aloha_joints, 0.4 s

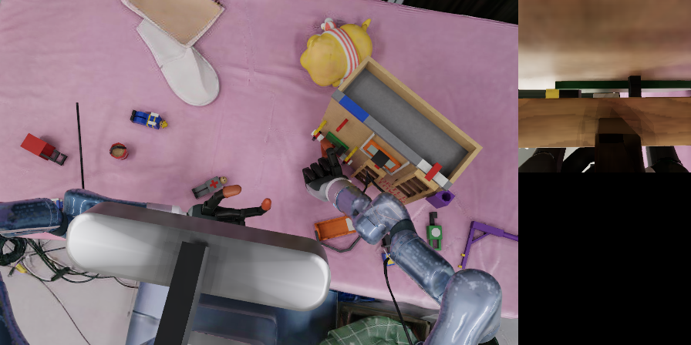R joints 59 -87 28 -69 76 25 28, 517 -125 73, 87 50 -1, -1 -1 -100, 11, tips 28 107 108, 23 118 136, 4 69 73, -14 77 67, -32 79 67. L joints -51 -84 -8 -80 -43 -53 -38, 337 0 260, 54 -58 62, -9 -77 -64, 60, tips -17 84 130, -3 136 152, 7 71 81, 25 77 72, 45 80 77. Camera 228 -36 1111, 18 4 -98, 20 -98 0
[-0.888, -1.472, -0.135, -1.391, -0.744, -0.925, -0.669, 0.61, -0.017, 0.084, 0.130, -0.003, 0.136, 0.152, 0.007, 0.071, 0.081, 0.025, 0.077, 0.072, 0.045, 0.080, 0.077, 1.031, -1.525, 0.493, -1.211, 1.318, 0.433, 0.487, 0.11, 0.028, 0.107, 0.108, 0.023, 0.118, 0.136, 0.004, 0.069, 0.073, -0.014, 0.077, 0.067, -0.032, 0.079, 0.067]

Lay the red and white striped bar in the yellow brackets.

[-0.888, -1.472, -0.135, -1.391, -0.744, -0.925, -0.669, 0.67, -0.017, 0.084, 0.129, -0.003, 0.135, 0.152, 0.007, 0.071, 0.081, 0.025, 0.077, 0.072, 0.045, 0.080, 0.077, 1.033, -1.497, 0.497, -1.269, 1.257, 0.449, 0.568, 0.00, 0.028, 0.107, 0.108, 0.023, 0.117, 0.136, 0.004, 0.069, 0.073, -0.014, 0.077, 0.067, -0.032, 0.079, 0.067]
